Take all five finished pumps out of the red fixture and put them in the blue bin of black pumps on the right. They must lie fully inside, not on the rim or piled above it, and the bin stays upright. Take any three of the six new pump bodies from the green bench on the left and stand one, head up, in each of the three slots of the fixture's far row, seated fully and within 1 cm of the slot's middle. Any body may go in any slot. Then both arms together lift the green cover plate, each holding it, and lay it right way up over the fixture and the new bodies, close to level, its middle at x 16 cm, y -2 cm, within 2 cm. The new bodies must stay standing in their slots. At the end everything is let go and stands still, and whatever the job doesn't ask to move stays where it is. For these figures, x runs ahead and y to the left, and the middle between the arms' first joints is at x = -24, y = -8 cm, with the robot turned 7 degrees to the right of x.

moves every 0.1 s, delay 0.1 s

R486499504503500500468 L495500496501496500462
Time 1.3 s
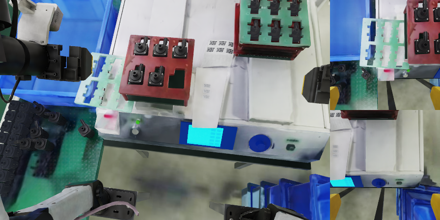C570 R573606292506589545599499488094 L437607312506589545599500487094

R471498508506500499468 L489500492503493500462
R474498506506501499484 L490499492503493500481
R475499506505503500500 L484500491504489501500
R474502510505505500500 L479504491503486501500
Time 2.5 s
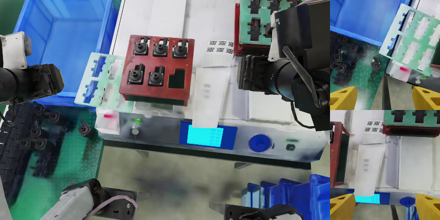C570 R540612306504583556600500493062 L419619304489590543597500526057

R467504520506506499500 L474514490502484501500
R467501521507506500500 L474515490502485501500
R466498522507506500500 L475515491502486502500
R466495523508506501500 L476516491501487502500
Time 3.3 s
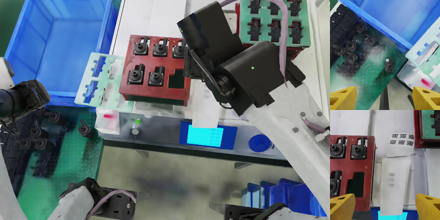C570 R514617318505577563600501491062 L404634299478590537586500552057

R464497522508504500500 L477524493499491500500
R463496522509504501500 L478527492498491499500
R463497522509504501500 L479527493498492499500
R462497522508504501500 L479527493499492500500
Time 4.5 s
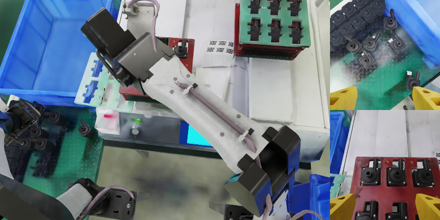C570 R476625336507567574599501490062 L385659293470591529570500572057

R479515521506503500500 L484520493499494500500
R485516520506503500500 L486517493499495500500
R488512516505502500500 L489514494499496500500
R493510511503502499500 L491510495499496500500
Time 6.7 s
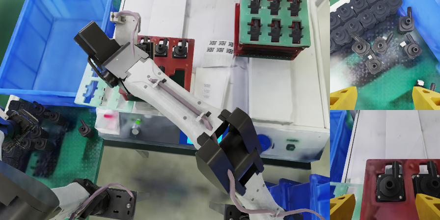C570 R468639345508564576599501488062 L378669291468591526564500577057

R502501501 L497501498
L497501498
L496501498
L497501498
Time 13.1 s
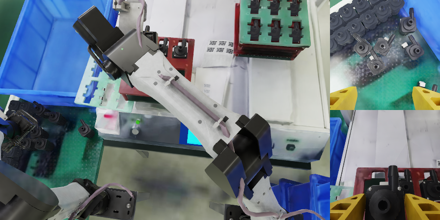C570 R475627342513564576599496486039 L377669290468591526563501578056

R543460481507508505490
R546459484507509506490
R548459486507509507490
R546461486507509507490
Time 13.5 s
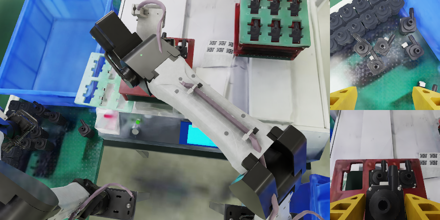C570 R487626335517566573598494482039 L377669290468591526563501578056

R544464484507508507490
R543465484506508507490
R542466484506508506490
R543467484506508506490
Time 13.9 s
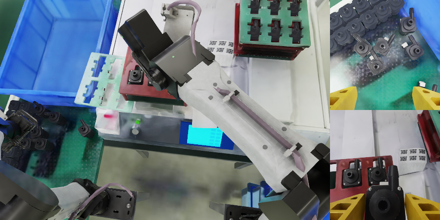C570 R502623331521568571597495475039 L377669290468591526563501578056

R544469483505508505490
R543471483505507505490
R543471483505507505490
R543472482505507505490
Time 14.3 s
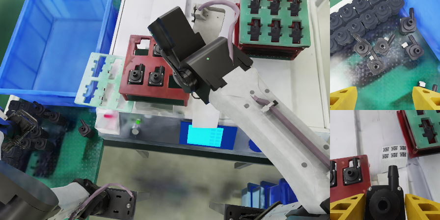C570 R515621327525570567595497469039 L377669290468591526563501578056

R542473483505506504490
R542474483505506503490
R542475482504505502490
R541476482504505502490
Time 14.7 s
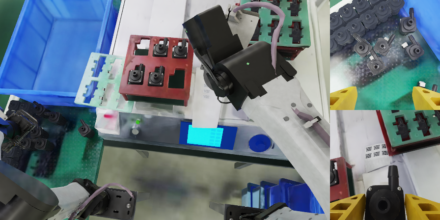C570 R529620322528572564592499462039 L377669290468591526563501578056

R541476482504504502490
R541477482504504502490
R540478483504504501490
R540479482504504501490
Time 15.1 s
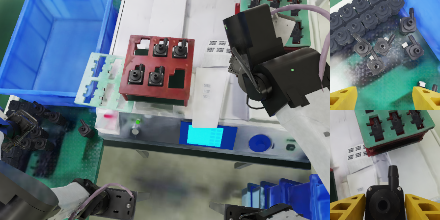C570 R543618317530574560590499456039 L377669290468591526563501578056

R540479481503504501490
R538480480503504501490
R537479479504504500490
R536481478504504500490
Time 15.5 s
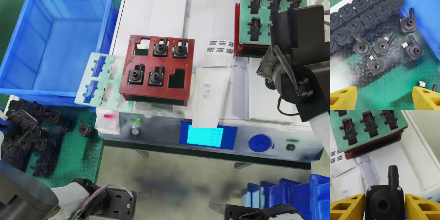C570 R557617312533576556586500449039 L377669290468591526563501578056

R536481478504504500490
R535481476504505499490
R534482475504506499490
R532482474504506498490
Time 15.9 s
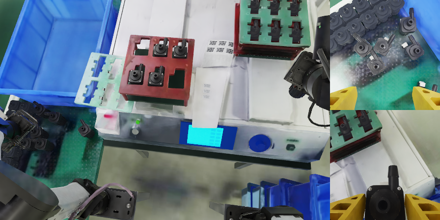C570 R570616306536578552582500443039 L377669290468591526563501578056

R532482473505507498490
R531482471505507498490
R530483470505507498490
R528483468505508497490
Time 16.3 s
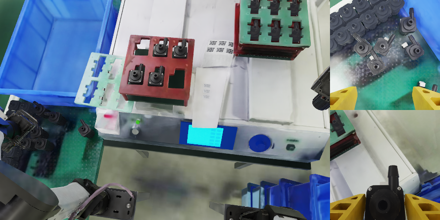C570 R582615297540578547576501434039 L377669290468591526563501578056

R527484467504508496490
R525484467504509496490
R524484465505510495490
R522485463505511495490
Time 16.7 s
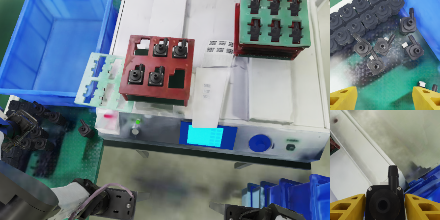C570 R592615287546578542567501426039 L377669290468591526563501578056

R520485463505511495490
R518485462505511494490
R517486460505511494490
R515486460505511493490
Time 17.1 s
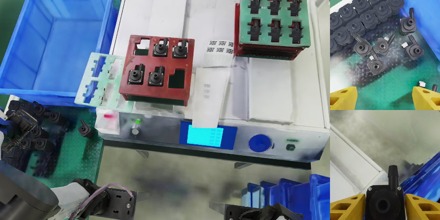C570 R600614276553576536555501417039 L377669290468591526563501578056

R515485461504512492490
R515485461504512492490
R516485463504512492490
R516485463504511492490
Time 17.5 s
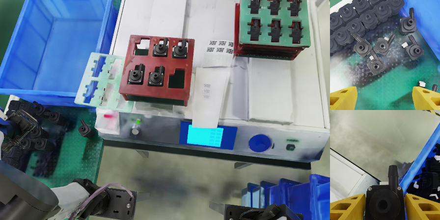C570 R607614262561574528541501409039 L377669290468591526563501578056

R515485463503511492490
R514486465502510492490
R514486466502510491490
R514486468502509491490
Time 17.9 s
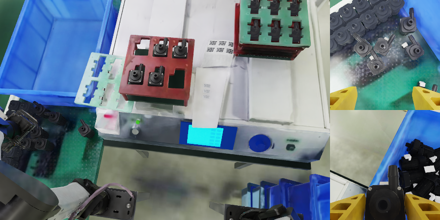C570 R614614249567572518525501403039 L377669290468591526563501578056

R511486472501508492490
R508486478501506493490
R507488484501504494490
R507489487500503494490
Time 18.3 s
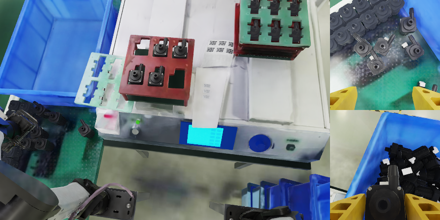C570 R618613239571570510513501401039 L377669290468591526563501578056

R506489490500502494490
R505490492500502495490
R505491493500502496490
R503490496500502495490
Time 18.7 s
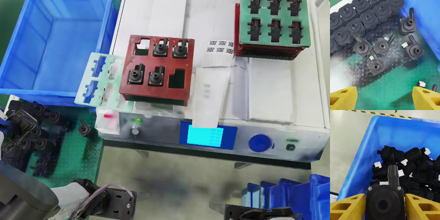C570 R620613235572570507509501400039 L377669290468591526563501578056

R503488495500502494490
R503487493500502494490
R503487492500503494490
R502487495500501494490
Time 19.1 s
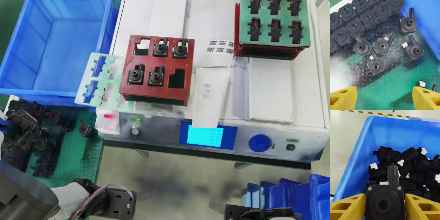C570 R622614233572570505507501400039 L377669290468591526563501578056

R501487499500500494490
R500487500500500495490
R500487500500500495490
R500487500500500495490
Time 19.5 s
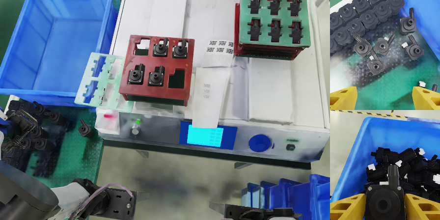C570 R622614232572569505506501400039 L377669290468591526563501578056

R500486500500500494490
R499486500500500494490
R499486500500500494490
R500487500500500495490
R500487500500500495490
R499486500500500494490
R499486500500500494490
R499486500500501494490
R500487500499501495490
R500487500499501495490
R500486499500501494490
R499486499500501494490
R499486499500501494490
R499486499500501494490
R500487500499501495490
R500487500499501495490
R500486499500501494490
R499486499500501494490
R499486499500501494490
R500486500500501494490
R501483500499500496490
R502480500499501497490
R502487500499501502490
R503491499499501505490
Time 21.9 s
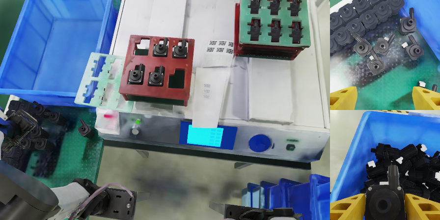C570 R622616233568573505506501400039 L377669290468591526563501578056

R503499499498501510490
R504502500498500512490
R506503500498500511490
R506501500498500510490
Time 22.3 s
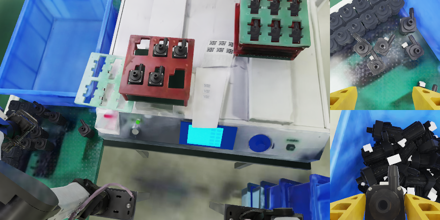C570 R621624233549587504506501400039 L377669290468591526563501578056

R507499501498500507490
R509499501498500506490
R510499500498500504490
R512499500498500504490
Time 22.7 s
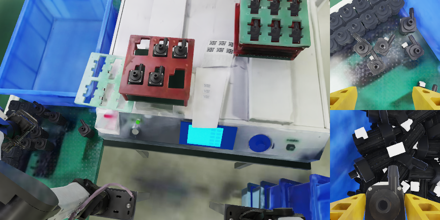C570 R621631233531595503506501400039 L377669290468591526563501578056

R512501500498500504490
R514502501498500503490
R514503501498500503490
R514502501498500503490
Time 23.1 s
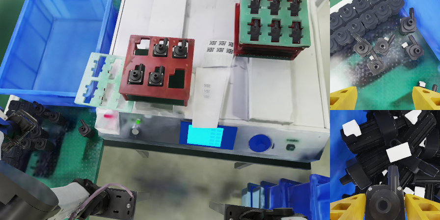C570 R622638233518598502506501400039 L377669290468591526563501578056

R513496500
R513494500498500499490
R512492500498500498490
R512492501498500497490
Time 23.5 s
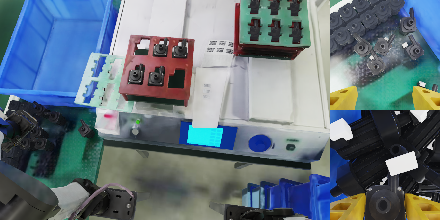C570 R623643233509600502506501400039 L377669290468591526563501578056

R508491500498500497490
R506490500498500496490
R505491499498500496490
R504493499498500497490
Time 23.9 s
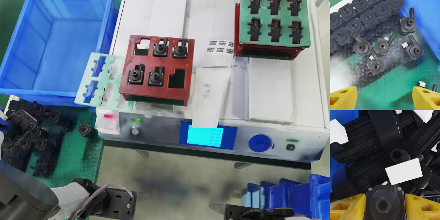C570 R623644233505600502506501400039 L377669290468591526563501578056

R503494499
R503494500498500498490
R503493500498500497490
R503492500498500497490
R503491499498500496490
